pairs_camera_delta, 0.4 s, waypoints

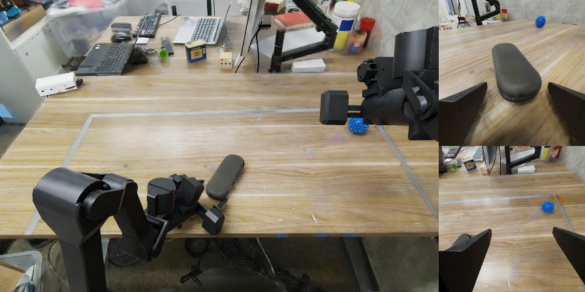R 282 -76 554, 1 -12 99, 100 1 -1, 86. L -20 127 719, 66 -27 71, 72 50 -48, 86. Camera 632, -2 -69 -73

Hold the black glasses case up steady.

R: position x=+0 y=+0 z=+0 | L: position x=+5 y=+3 z=+10 rotation rx=+0.0 ry=+0.1 rz=-0.1 grip=-40
